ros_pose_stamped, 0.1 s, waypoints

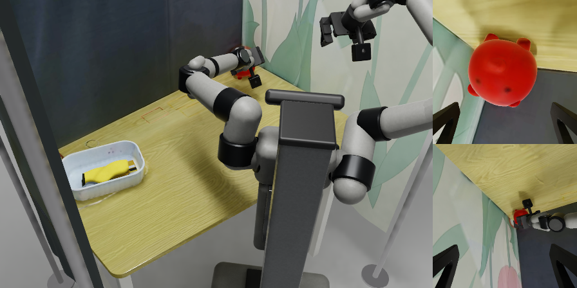R 309 -92 440, 47 17 -87, -34 94 1, 89. L 708 191 103, 77 15 -63, -40 88 -28, 89. Base. Camera -797 82 1031, 73 11 -67, 14 -99 0
right_pose: {position: {x: 0.3090, y: -0.0920, z: 0.4398}, orientation: {x: -0.165, y: 0.952, z: 0.048, w: 0.253}}
right_gripper: {position: 0.0890}
left_pose: {position: {x: 0.7077, y: 0.1913, z: 0.1027}, orientation: {x: -0.247, y: 0.868, z: -0.038, w: 0.430}}
left_gripper: {position: 0.0893}
base: {forward: 0.0000, left: 0.0000, turn_left: 0.000}

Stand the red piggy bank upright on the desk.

right_pose: {position: {x: 0.3084, y: -0.0918, z: 0.4393}, orientation: {x: -0.164, y: 0.953, z: 0.050, w: 0.252}}
left_pose: {position: {x: 0.7149, y: 0.1930, z: 0.1029}, orientation: {x: -0.248, y: 0.867, z: -0.035, w: 0.430}}
left_gripper: {position: 0.0899}
base: {forward: -0.0002, left: 0.0000, turn_left: -0.001}
